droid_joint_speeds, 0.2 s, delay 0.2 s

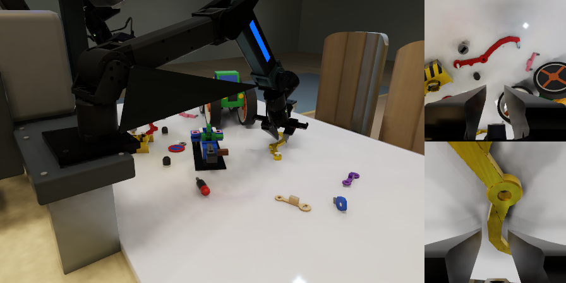R joints 10 164 120 -14 -3 -8, 597 -136 17, 47 16 -87, -31 95 1, 29. L joints 10 64 30 -28 6 65, 248 277 224, 42 0 -91, 77 54 35, 23. Camera -146 -737 383, 56 74 -37, 79 -61 0

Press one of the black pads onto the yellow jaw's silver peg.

[0.00, 0.01, 0.03, -0.03, 0.00, -0.01, 0.97, 0.00, 0.00, 0.00, 0.00, 0.00, 0.00, 0.73]
